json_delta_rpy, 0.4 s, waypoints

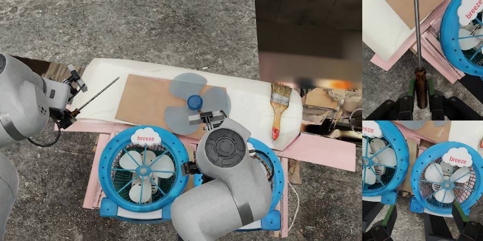R 359 -50 336, 20 2 -98, 32 -95 5, 85. L 469 364 286, 14 -16 -98, -71 -70 1, 19. Camera 78 -7 1261, 39 5 -92, 12 -99 0

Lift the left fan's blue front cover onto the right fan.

{"right": {"position": {"x": 11.3, "y": 71.9, "z": -30.0}, "rotation": {"roll": -1.1, "pitch": 5.9, "yaw": 4.1}}, "left": {"position": {"x": -37.2, "y": 15.6, "z": 0.0}, "rotation": {"roll": -1.8, "pitch": -1.1, "yaw": -14.4}, "grip": 0.00}}
